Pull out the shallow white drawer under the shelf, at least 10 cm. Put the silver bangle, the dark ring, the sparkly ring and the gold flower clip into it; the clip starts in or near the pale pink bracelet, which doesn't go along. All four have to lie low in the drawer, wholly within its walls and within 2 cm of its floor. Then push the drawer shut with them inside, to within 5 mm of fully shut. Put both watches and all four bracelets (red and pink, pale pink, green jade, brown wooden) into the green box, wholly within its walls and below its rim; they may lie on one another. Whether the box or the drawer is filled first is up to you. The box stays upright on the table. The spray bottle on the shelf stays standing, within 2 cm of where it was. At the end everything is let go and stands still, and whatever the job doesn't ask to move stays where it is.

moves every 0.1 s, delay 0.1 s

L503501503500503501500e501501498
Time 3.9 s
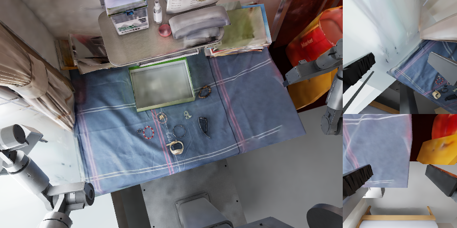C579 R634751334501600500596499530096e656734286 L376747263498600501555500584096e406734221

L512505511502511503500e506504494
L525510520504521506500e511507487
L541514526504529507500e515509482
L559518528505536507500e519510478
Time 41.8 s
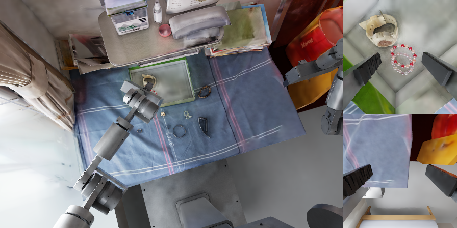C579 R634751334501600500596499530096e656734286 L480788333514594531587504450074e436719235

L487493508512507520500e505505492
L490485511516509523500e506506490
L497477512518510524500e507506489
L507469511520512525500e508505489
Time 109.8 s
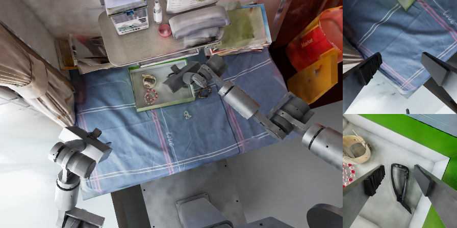C579 R507787355469587539579500561051e598721281 L435758276514597522584500446070e414741204

hold
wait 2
R503497499e501501500
R511487496499497497500e506505499
R522477492498493495500e511508500
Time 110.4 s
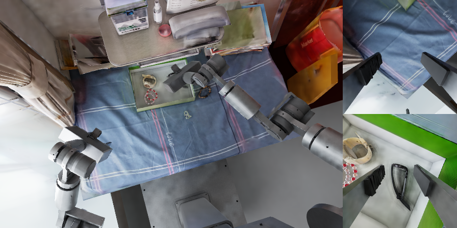C579 R508785355470587539578499562051e599722281 L435758276514597522584500446070e414741204

R528471489498491495500e516511499
R532471486498491495500e516511498
R529475486499492496500e514509498
R518485491500495497500e509506499
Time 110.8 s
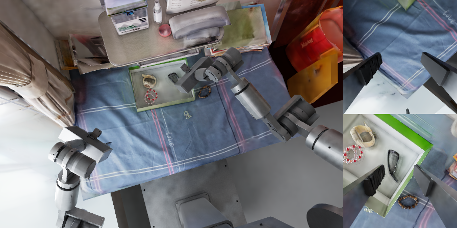C579 R521773349473591532569496572051e605725280 L435758276514597522584500446070e414741204

R506495497e503501500
hold
hold
hold
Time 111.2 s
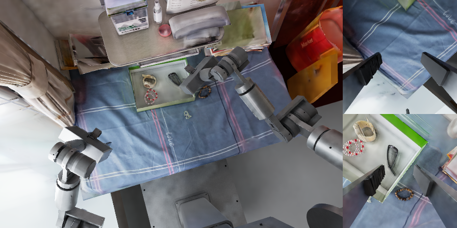C579 R524770347473591531567494574051e608727280 L435758276514597522584500446070e414741204

hold
R518508501496497497500e510502506
R551521501491493492500e526506515
R556520501491494491500e529506515
R527509502496498496500e514502508
R505501502
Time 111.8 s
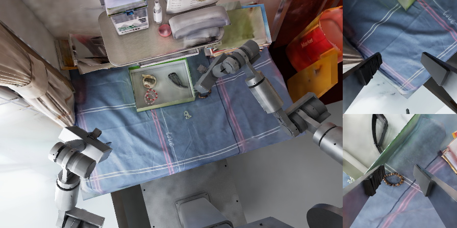C579 R541777347480596519561497580051e615728284 L435758276514597522584500446070e414741204

hold
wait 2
R504514489498497498500e502503496
R512538468493493494500e508509489
R514541465492493494500e509510489
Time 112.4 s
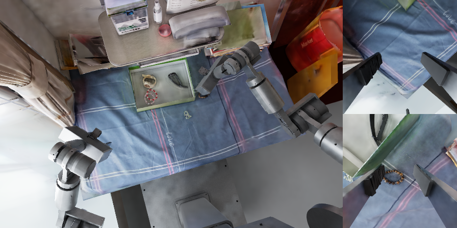C579 R543782343482597515557498582051e617729284 L435758276514597522584500446070e414741204

R507519484496497497500e505505495
R502503497
R500500500
hold
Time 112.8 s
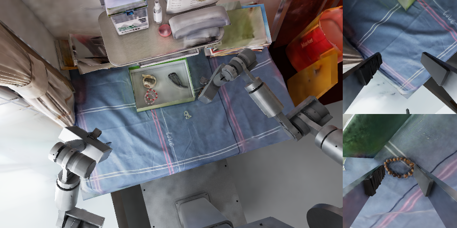C579 R545789336486599509554500584051e619731281 L435758276514597522584500446070e414741204

hold
R500505500500505500528
R500509499500511500528
R500506498500507500506
R499506499
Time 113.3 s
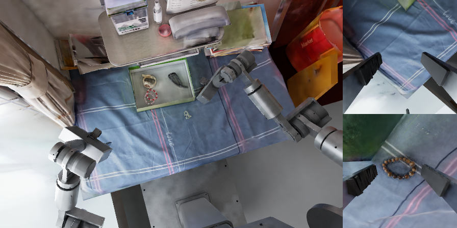C579 R545792336487599511561500579079e618732280 L435758276514597522584500446070e414741204

R499508500500502500500
R500508499
R500508499500502500500
R500507500
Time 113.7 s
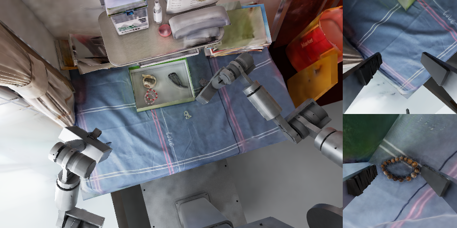C579 R545795336487599511563500578079e618732279 L435758276514597522584500446070e414741204

R500506499
R500505499500501500500
R500503500500501500460
R500501500500501500460
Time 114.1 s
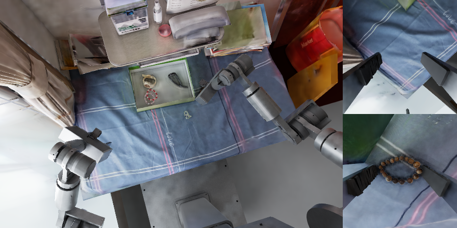C579 R545797336487599511564500577076e618733278 L435758276514597522584500446070e414741204

R500500500500501500460
R500500500500500500460
R501500500500500500460
R501494500
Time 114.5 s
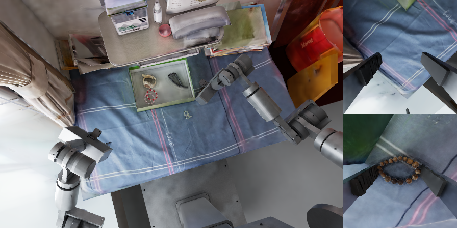C579 R545797336487599511565500576073e618733278 L435758276514597522584500446070e414741204

R500488500
R499487501
R500490501
R500496500
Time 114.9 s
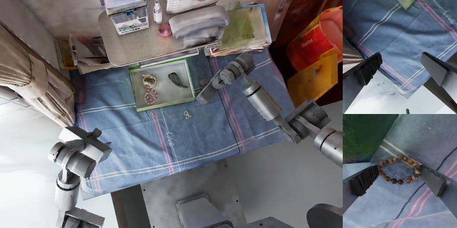C579 R545793336487599511565500576073e618732279 L435758276514597522584500446070e414741204

hold
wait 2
R499495502500503500490e498498502
R498484506500509498490e490494505
R497472509500515497490e482488508
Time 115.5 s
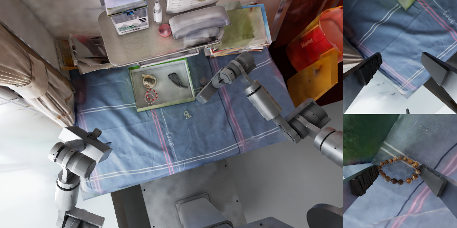C579 R545791336489599512568499573073e616731280 L435758276514597522584500446070e414741204

R496465510501519497490e480486509
R497467509502518498490e482487508
R497478505501511499490e489491505
R498492502500504500490e495496502
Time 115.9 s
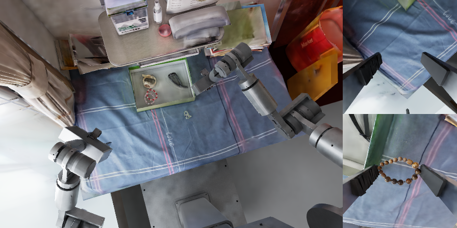C579 R545778340496599515584495553073e609726283 L435758276514597522584500446070e414741204

hold
hold
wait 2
R493500499502502501490e496500496
R474498497505506503490e485498488
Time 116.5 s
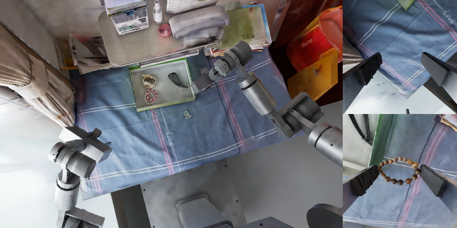C579 R544776340496599516586495551073e607725282 L435758276514597522584500446070e414741204

R455496494508510506490e474495479
R447492490510512508490e470494473
R451491487508511508490e474494475
R467493490505506506490e483495483
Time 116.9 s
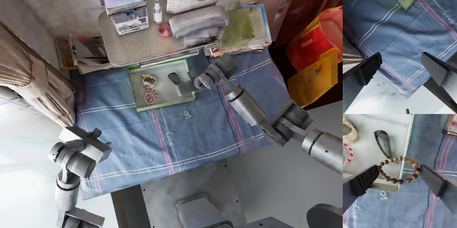C579 R525774338491595530593498536073e598724275 L435758276514597522584500446070e414741204

R488497495502502502490e494499493
R498500499
hold
hold
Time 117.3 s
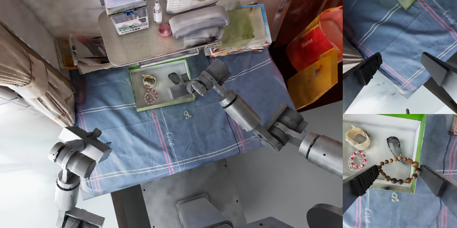C579 R519773337489594533595500532073e594722271 L435758276514597522584500446070e414741204

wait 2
R499503500500501500490e500500499
R495511499501506500490e497498498
R491519498503511500490e493496497
R490523498504512500490e491495496
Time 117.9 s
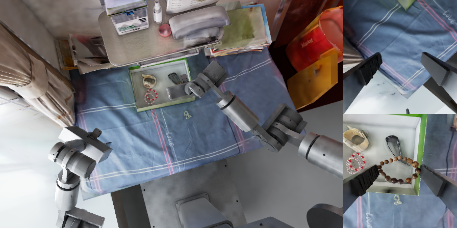C579 R518776337491593535597500525073e593722271 L435758276514597522584500446070e414741204

R491523498504511501490e491494496
R492519499504510501490e492495497
R496512499503506500490e494496499
R498504499e498499499
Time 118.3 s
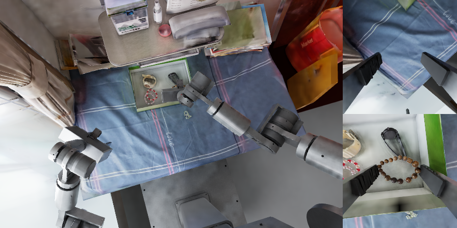C579 R514785336496591542600500509073e590720269 L435758276514597522584500446070e414741204

hold
hold
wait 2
R500504500
R500508500
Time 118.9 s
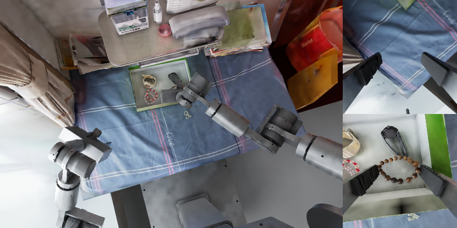C579 R514786336497591542600500508073e589720269 L435758276514597522584500446070e414741204

R501508500
R501507500
R500507500
R500507500
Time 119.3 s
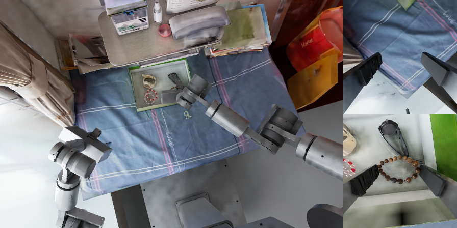C579 R514790336497591542600500508073e589720269 L435758276514597522584500446070e414741204

R500506500
R500505500
R500504500
R500502500e502500506
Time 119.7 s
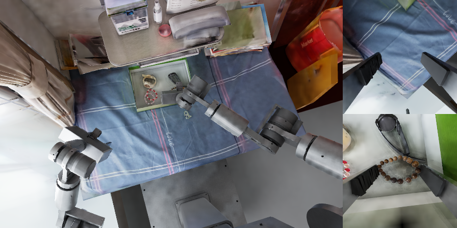C579 R514792336497591542600500508073e589720269 L435758276514597522584500446070e414741204

R500501500500500500514e502500506
R501500501500500500514
R501500500500500500507
hold
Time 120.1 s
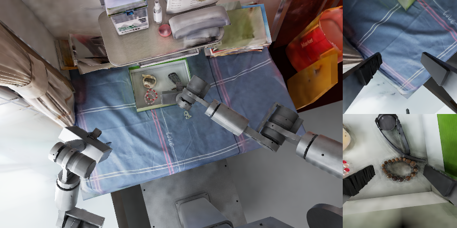C579 R514792336497591542600500508088e590720270 L435758276514597522584500446070e414741204

hold
hold
R500494500
R500488500
R500489500
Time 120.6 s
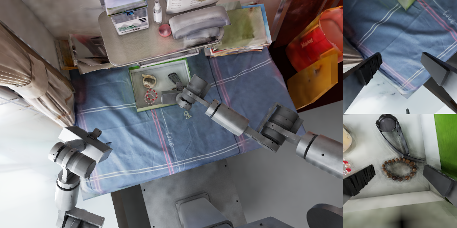C579 R514791336497591542600500508087e590720270 L435758276514597522584500446070e414741204

R500495500
hold
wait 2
R499493496499499500500e499499499
R496478484497497499500e497500494
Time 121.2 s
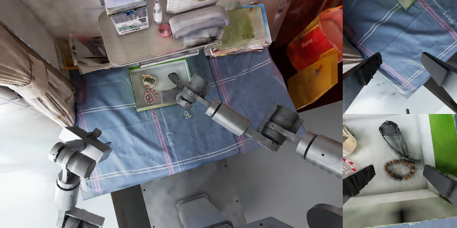C579 R514788336497591542600500508087e590720270 L435758276514597522584500446070e414741204

R495464471495495499500e495501488
R497457466495495500500e496502485
R501461469495495500500e497502487
R502475480496496500500e498501491
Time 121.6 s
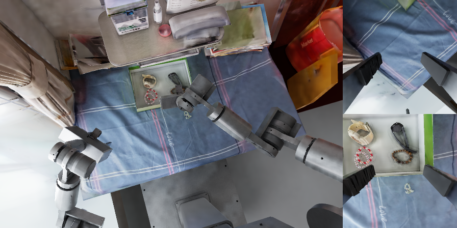C579 R513772324495594535599499515087e589720266 L435758276514597522584500446070e414741204

R500491493e499501496
R499499498
hold
hold
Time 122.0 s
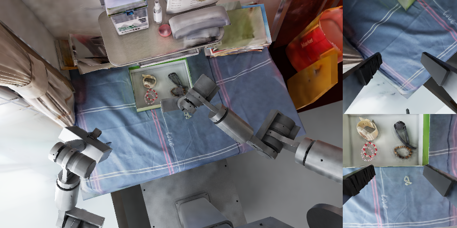C579 R513768320494594533598500518087e589721264 L435758276514597522584500446070e414741204

hold
R509523491496499499500e509509497
R528566474486496497500e525523491
R534571470485496497500e528524490
R520534485493499498500e515512495
R505506498
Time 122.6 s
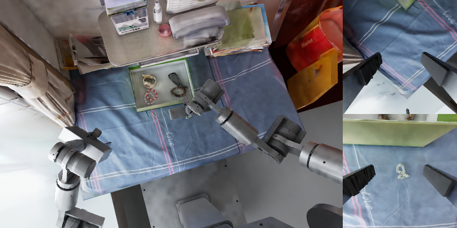C579 R523789311496598517598500522087e596727261 L435758276514597522584500446070e414741204

hold
hold
hold
R500505500500500500460
R500509500500500500460
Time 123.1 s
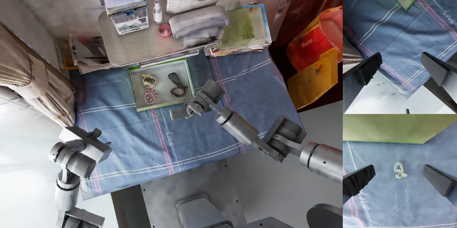C579 R523790311496599517598500522074e597728261 L435758276514597522584500446070e414741204

R500510500500499500480
R500509500500499500490
R500508500
R500507500
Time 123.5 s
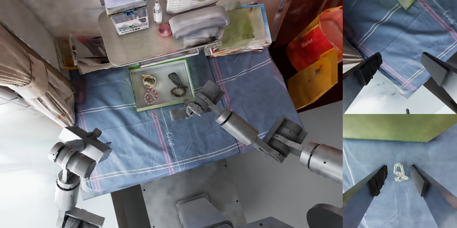C579 R523794311496598517597500523042e597728261 L435758276514597522584500446070e414741204

R500507500
R500506500
R501505500e503501505
R501503500500500500460e503501505
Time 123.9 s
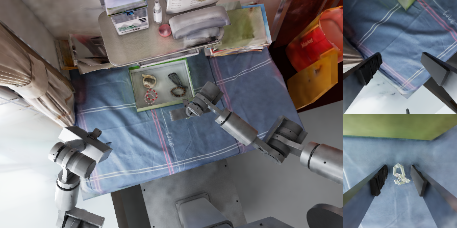C579 R523797311496599517597500523041e597728261 L435758276514597522584500446070e414741204

R501500501500500500460
R500500500500500500483
R500500500500500500483
R500500500500500500483
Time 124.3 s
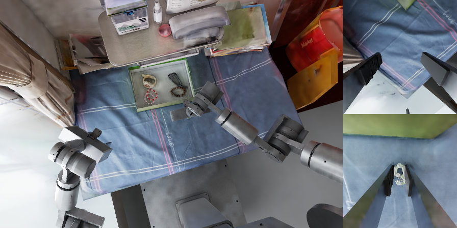C579 R523797311496599517597500523018e598729262 L435758276514597522584500446070e414741204

R500494500
R500488500
R499486500
R499490500
R499497501
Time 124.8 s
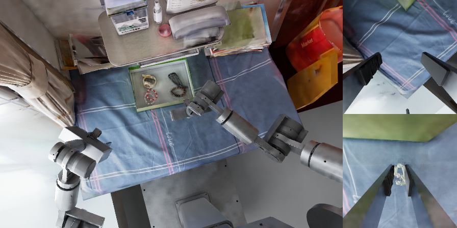C579 R523793311496599517597500523018e598728262 L435758276514597522584500446070e414741204

R500500500
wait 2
R495482507501496498490e492492507
R489449518503489495490e478478519
R487443519503489495490e477476520
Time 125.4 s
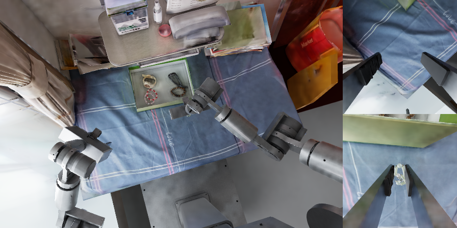C579 R522786313498598517596497529018e595726264 L435758276514597522584500446070e414741204

R492472509502495499490e489488509
R498494502
hold
hold
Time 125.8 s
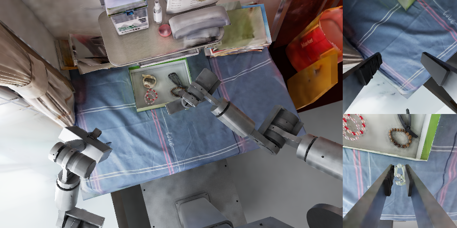C579 R520775317499598520593494536018e591721269 L435758276514597522584500446070e414741204

hold
R501500517502499500490e502497510
R504499548505498500490e506492529
R507497553505498500490e507491532
R505497527e504496516
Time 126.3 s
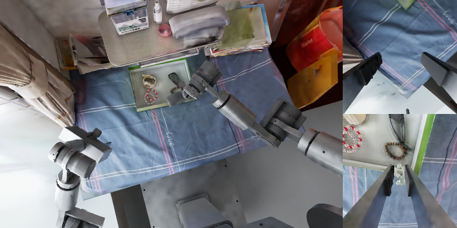C579 R521775329498597524592492537018e592719275 L435758276514597522584500446070e414741204

R501499505
hold
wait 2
R498514500497497501490e501501499
R493539500492491503490e502502500
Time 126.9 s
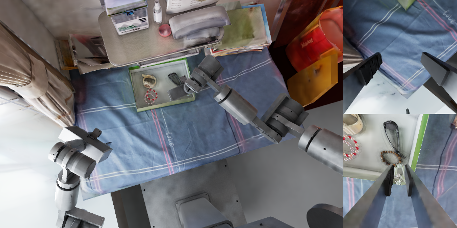C579 R521776333498597524592492539018e593718278 L435758276514597522584500446070e414741204

R494542498491490504490e503501500
R499520498496496502490e502501500
R501504499
hold
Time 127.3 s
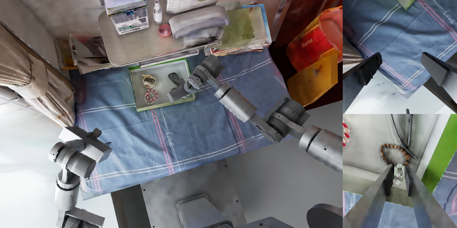C579 R519788333492598516588500548018e594719278 L435758276514597522584500446070e414741204

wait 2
R500503500
R500506500
R500507500
R500506500
